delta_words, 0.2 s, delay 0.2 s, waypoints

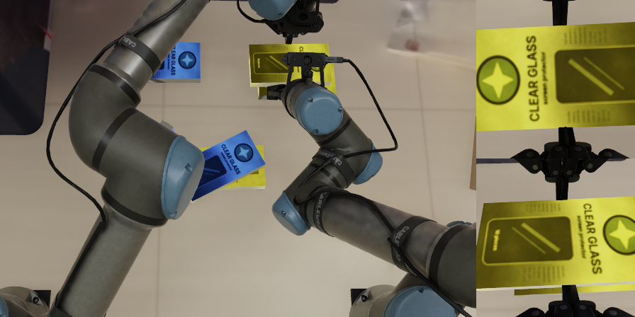R 188 1148 497, 0 85 53, 100 0 1, 0. L 182 1142 614, 0 99 -16, -100 0 -1, 0. Camera 1236, 6 96 28, 100 -6 0

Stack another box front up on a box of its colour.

R right 23 down 17 near 1 ccw 2 close 1 L right 21 down 20 near 6 tipnear 1 ccw 2 close 1
